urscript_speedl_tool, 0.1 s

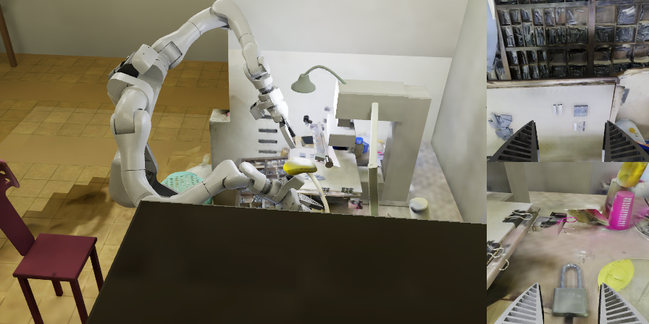R 281 1139 1329, 83 55 6, 7 0 -100, 69. L 197 1013 1639, 45 89 -4, 11 -1 99, 78. Camera 1217, 0 56 83, 100 0 0

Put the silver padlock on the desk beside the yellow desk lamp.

speedl(in_tool([0.009, 0.011, 0.017, -0.02, -0.04, 0.00]), a=5) # right
rq_move(107) # right
speedl(in_tool([0.000, 0.000, 0.000, 0.00, 0.00, 0.00]), a=5) # left
rq_move(85) # left
